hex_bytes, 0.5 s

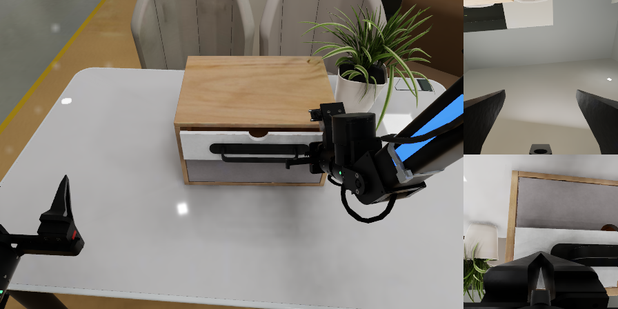R 174 512 488, -10 59 80, -99 0 -11, 0. L -243 312 248, 2 -2 100, -100 -7 2, 84. Camera 669, -1 73 69, 100 1 0

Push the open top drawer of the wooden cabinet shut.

7967E589F800800800FFF800800800800800800000
